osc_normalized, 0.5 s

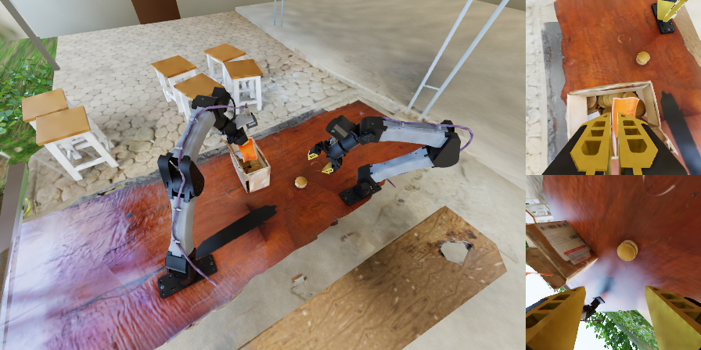R 139 -222 152, 30 47 -83, -67 -51 -54, 71. L 323 18 232, -7 -61 -79, -99 15 -2, 4. Camera -278 237 806, 56 -27 -79, -44 -90 0

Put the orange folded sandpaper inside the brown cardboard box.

[0.000, 0.000, 0.000, 0.000, 0.000, 0.000, -0.55, 0.001, 0.003, -0.001, -0.003, -0.009, -0.002, 0.99]
